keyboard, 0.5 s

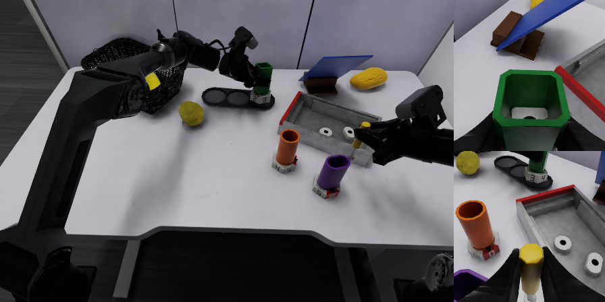R 268 387 365, -55 45 70, 78 -1 62, 16. L 94 448 628, 83 52 20, 33 -16 -93, 39. Camera 536, -1 77 63, 100 1 0

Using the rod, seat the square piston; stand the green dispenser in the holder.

R> x16 L> f12 w1 x39
